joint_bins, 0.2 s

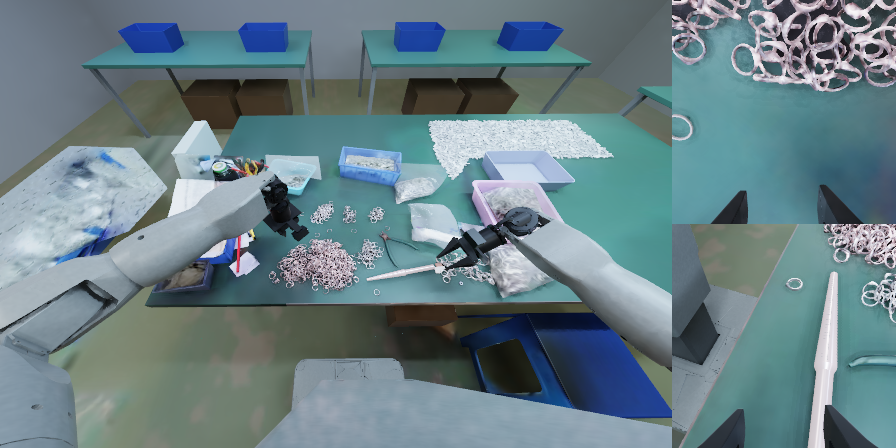R joints -7 -63 22 103 -26 4 84, 408 -260 117, -28 78 -56, 94 33 0, 36. L joints 50 53 -65 -102 -25 0 87, 542 225 82, 1 0 -100, -71 71 0, 31. Torso joints -380. Base. Camera 160 59 671, 57 0 -82, -1 -100 0

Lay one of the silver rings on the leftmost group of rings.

128 128 128 128 128 128 128 101 128 128 128 128 128 128 128 88 128 134 123 128
